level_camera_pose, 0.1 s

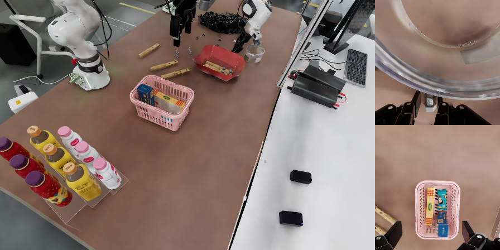R 6 392 662, -1 100 1, -39 0 -92, 91. L 383 836 1282, -36 93 3, -10 0 -100, 29. Camera 852, 5 80 59, 100 -6 0
R502598415499600501461500408091 L596709570464593503490500400029

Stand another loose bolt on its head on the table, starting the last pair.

L596710570466594504489500401029
